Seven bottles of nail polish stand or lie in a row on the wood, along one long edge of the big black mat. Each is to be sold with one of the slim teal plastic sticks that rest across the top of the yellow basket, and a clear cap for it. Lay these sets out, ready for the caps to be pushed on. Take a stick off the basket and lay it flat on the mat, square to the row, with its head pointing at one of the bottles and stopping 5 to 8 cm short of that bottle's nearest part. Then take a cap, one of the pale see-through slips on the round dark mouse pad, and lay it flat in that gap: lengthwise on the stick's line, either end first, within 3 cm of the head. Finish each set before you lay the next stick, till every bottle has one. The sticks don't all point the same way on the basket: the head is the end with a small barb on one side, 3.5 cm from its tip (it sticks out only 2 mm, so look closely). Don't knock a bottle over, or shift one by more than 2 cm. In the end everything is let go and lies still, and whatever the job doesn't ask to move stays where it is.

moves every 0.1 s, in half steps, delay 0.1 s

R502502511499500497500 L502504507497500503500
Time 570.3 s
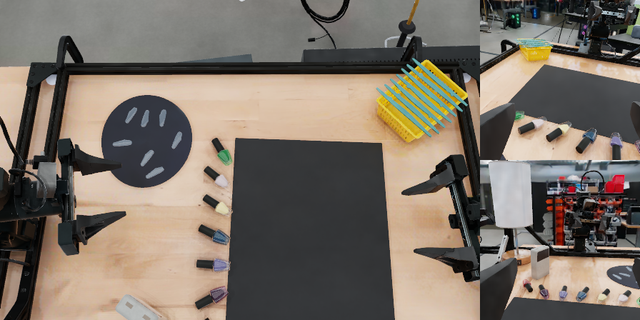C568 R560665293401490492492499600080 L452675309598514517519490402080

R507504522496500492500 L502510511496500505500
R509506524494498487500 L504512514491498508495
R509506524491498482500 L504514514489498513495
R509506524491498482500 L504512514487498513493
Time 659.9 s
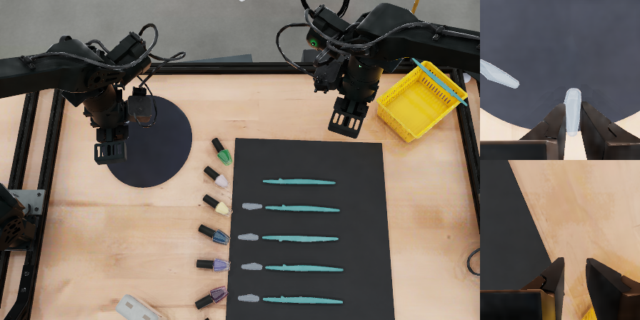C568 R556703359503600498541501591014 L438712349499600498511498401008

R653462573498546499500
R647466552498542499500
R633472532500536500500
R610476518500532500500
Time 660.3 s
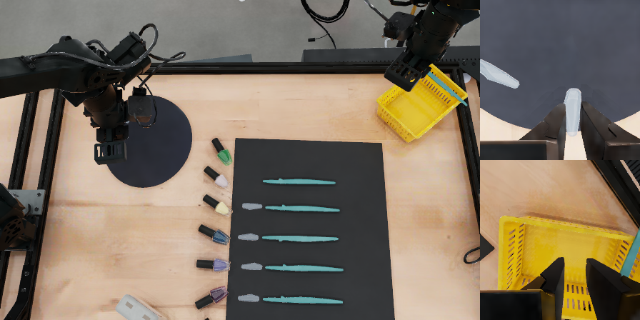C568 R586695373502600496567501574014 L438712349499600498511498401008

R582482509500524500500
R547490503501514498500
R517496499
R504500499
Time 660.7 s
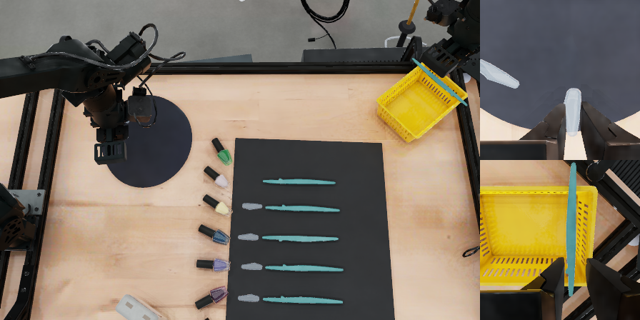C568 R600692375502600497577501564014 L438712349499600498511498401008

hold
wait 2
L506500500
L524496504
L547488510500502500500
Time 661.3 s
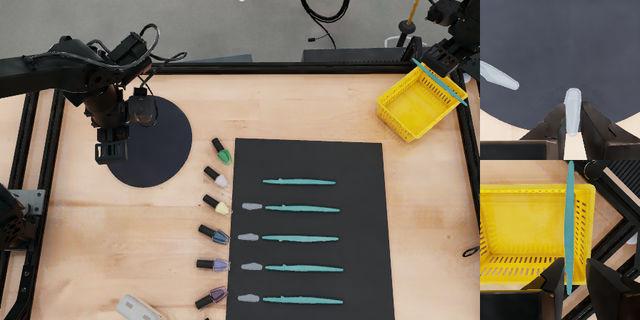C568 R600692375502600497577501564014 L439712349499600498511498401008

L570484511500504500500
L592484508502506501500
L608486501500506500500
L619486492500506500500
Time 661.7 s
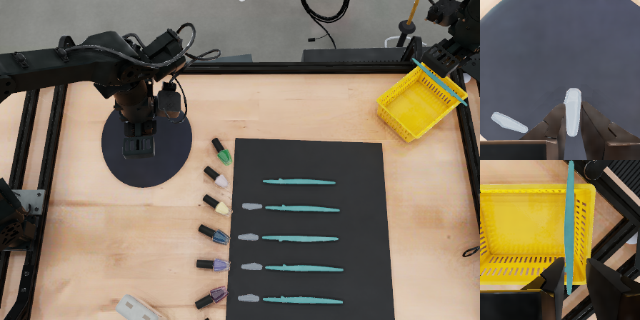C568 R600692375502600497577501564014 L454710350499600498507498400008

L625490479500506500500
L630496464500508500500
L626502452500508500500
L616506444502506501500
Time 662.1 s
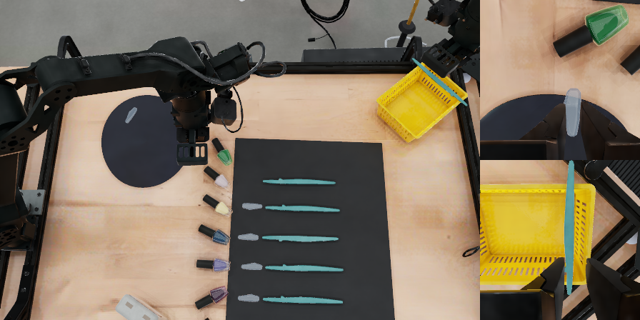C568 R600692375502600497577501564014 L479709345498600498502498400008

L602508437502506501500
L584510438
L567510445500504500500
L548508457
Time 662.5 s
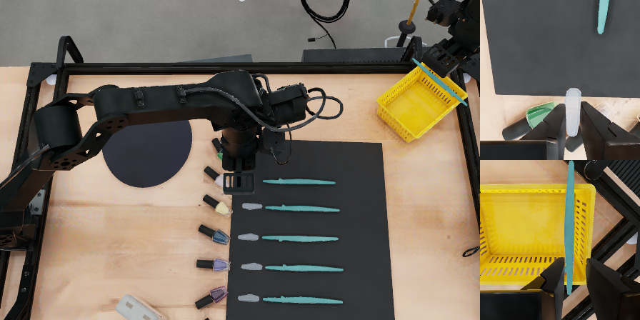C568 R600692375502600497577501564014 L499711332498600498498498400008

L528506474
L510502491
hold
hold
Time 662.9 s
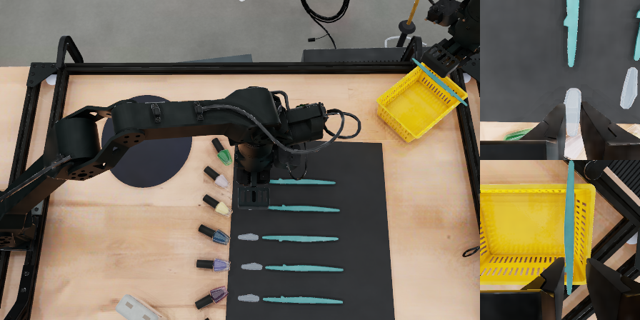C568 R600692375502600497577501564014 L504712327498600499497498400008

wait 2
R498510499 L500510500
R500518500 L500520500
R500524500 L500524500
R500524500 L498524499
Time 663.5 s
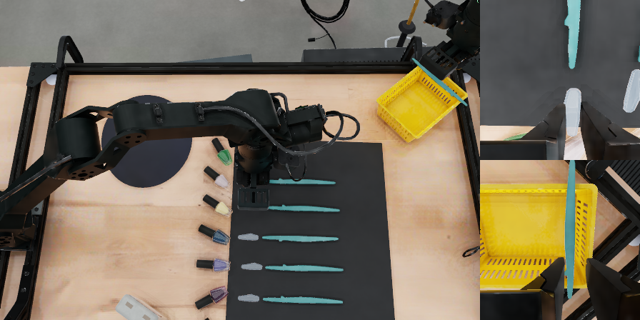C568 R600695375502600497577501564014 L503715327498600499498498400008

R500524500 L498522499
R500524500 L500520500
R500524500 L500516500
R500526500 L500510500
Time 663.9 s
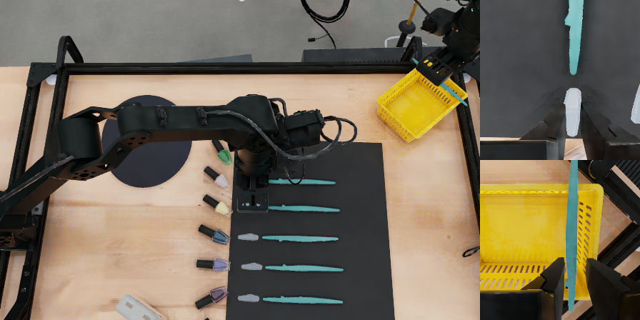C568 R600699375502600497577501564014 L503719327498600499498498400008

R500526500 L500506500500502500512
R499524502 L500502500500502500511
R500520500 L500490500500500500508
R501520498 L500478500
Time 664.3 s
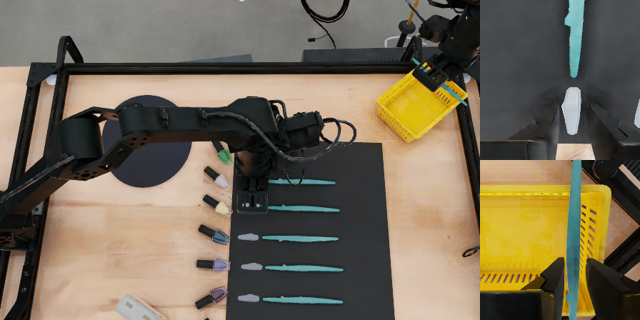C568 R600704375502600497577501564014 L503719327498600499497498400017

R500516500 L500472500
R499510502 L502472501
R500504500 L502482501
R501502498499500502493 L497488501
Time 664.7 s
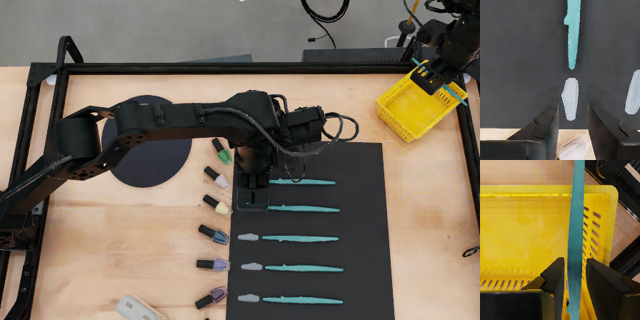C568 R600707375502600497577501564014 L503715327497600499497498400018

R500500500500500500493 L492488504
L490484505
L489486507
L489488507
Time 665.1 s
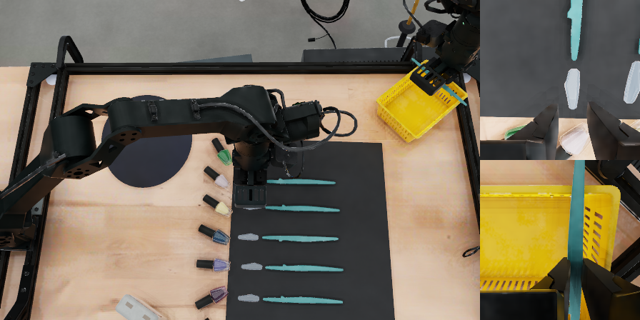C568 R600707374502600497577501564007 L502712328498600499498498400018

R500490500 L485486508
R500478500500500500506 L482484511
R500470500 L479484512
R500470500 L479484512
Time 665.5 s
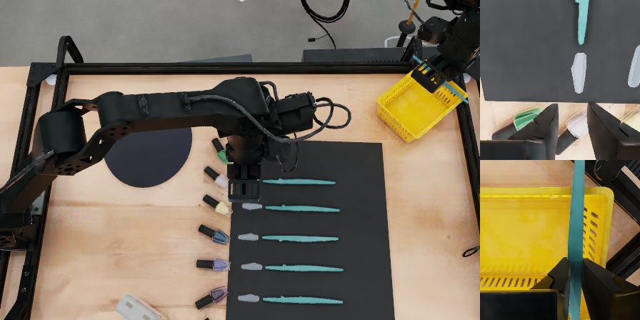C568 R600704375502600497577501564007 L499709330498600498498498400018

R498476499500516500500 L482486509
R498480499500534500500 L487488508
R500490500500570500500 L492494504
R500496500500596500500
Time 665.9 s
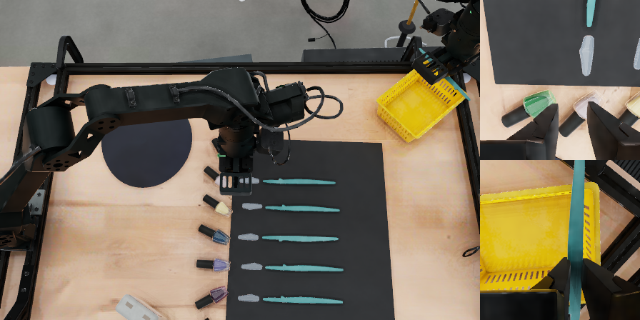C568 R600700375502600497586500550007 L496706332498600498498498400018

R500500500500610500500
R499500502500612500500
R498500499500610500500
R500500500500610500500
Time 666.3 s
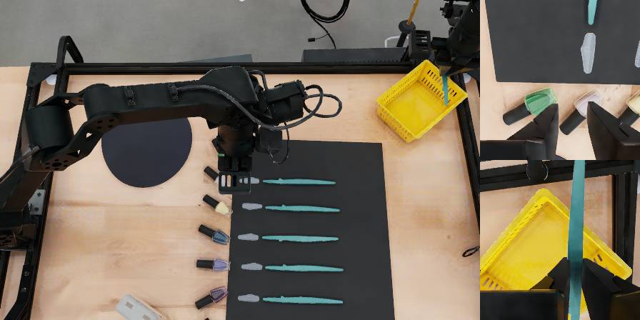C568 R600699374502600497598498478007 L496706332498600498498498400018

R500500500500610500500
R498500499500610500500
R498500499500610500500
R499500497500610500500
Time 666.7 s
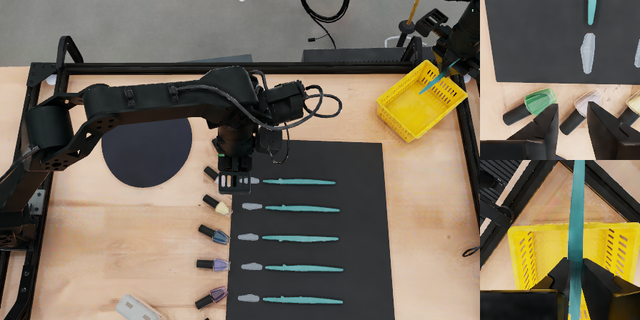C568 R600700374501600496555496416007 L496706332498600498498498400018

R501500498500592500500
R500500500500574500500
R497500501502538501500
R498500499502512501500
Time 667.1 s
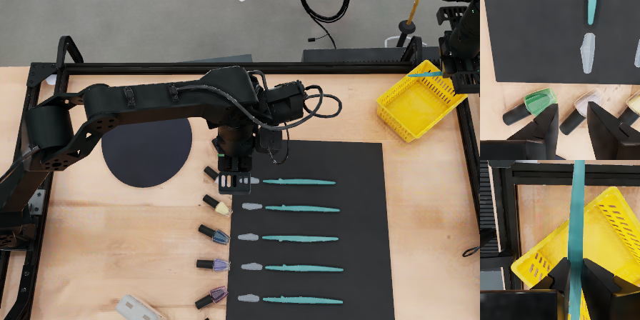C568 R599700374501600497498497400007 L496706332498600498498498400018

hold
hold
hold
L494502511500496500500
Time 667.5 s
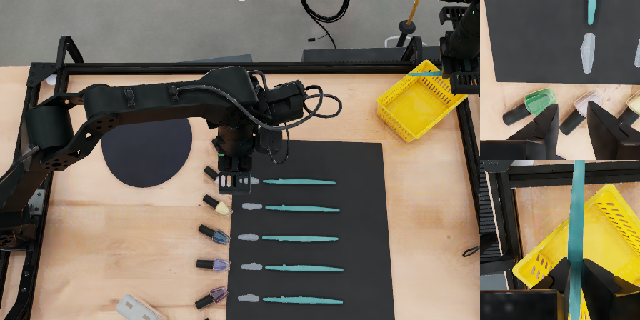C568 R599700374501600497496497400007 L496706332498600498498498400018

L475502536500480500500
L446508566500460500500
L419510591500442500500
L392516601500430500500
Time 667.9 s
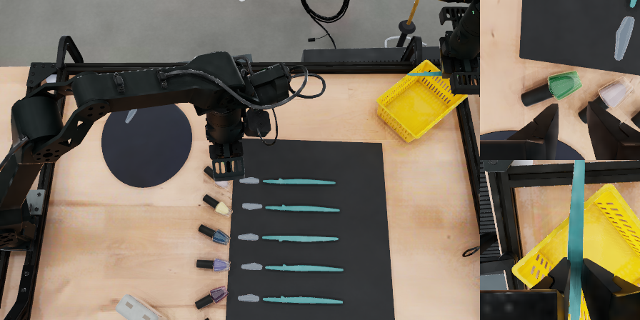C568 R599700374501600497496497400007 L488707341498600498516499401018

L372518598500422500500
L359522585500420500500
L357522568500420500500
L364522547500426500500
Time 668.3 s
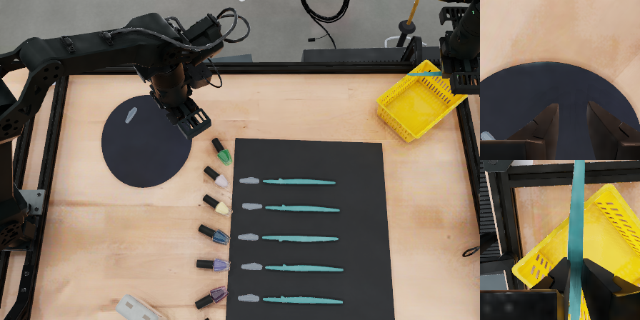C568 R599700374501600497496497400007 L463710360499600498564499423018

L383522528500436500500
L408518515500450500500
L445510507500470500500
L478504501500488500500
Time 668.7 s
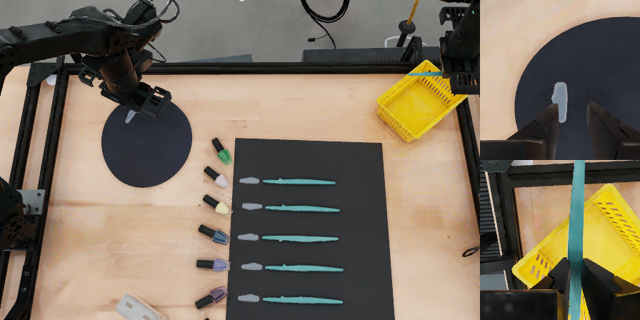C568 R599700374501600497496497400007 L442714365500600498589499455018

L496502499
hold
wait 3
R491500501
R463500502
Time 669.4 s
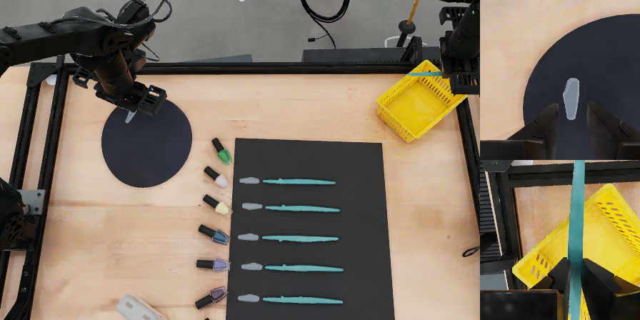C568 R599700374501600497496497400007 L440714365500600498590499457018

R424502500
R387504491
R357504479
R338508460
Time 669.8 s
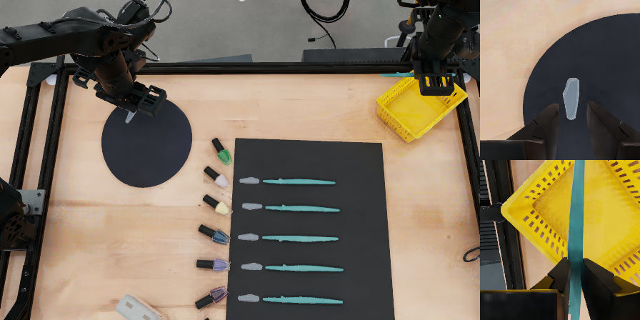C568 R582700373502600498496498400007 L440714365500600498590499457018

R329510438
R332514416
R344514401
R365516395
